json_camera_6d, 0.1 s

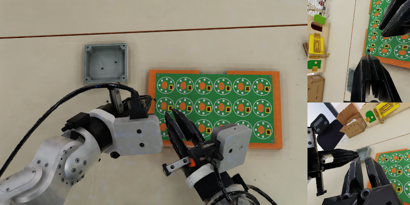R 29 22 589, -47 -80 38, 87 -36 34, 8. L -12 -3 609, 60 -42 68, 16 90 41, 2. Camera 690, -8 -26 -96
{"right": {"position": [0.029, 0.022, 0.589], "rotation": [0.135, -0.487, -0.863, 0.872, -0.355, 0.337], "gripper": 0.008}, "left": {"position": [-0.012, -0.003, 0.609], "rotation": [0.785, 0.137, -0.604, 0.163, 0.895, 0.415], "gripper": 0.002}}

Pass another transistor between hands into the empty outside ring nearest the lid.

{"right": {"position": [0.025, 0.015, 0.589], "rotation": [0.174, -0.432, -0.885, 0.847, -0.393, 0.358], "gripper": 0.009}, "left": {"position": [-0.005, -0.004, 0.601], "rotation": [0.735, 0.106, -0.669, 0.236, 0.886, 0.399], "gripper": 0.000}}
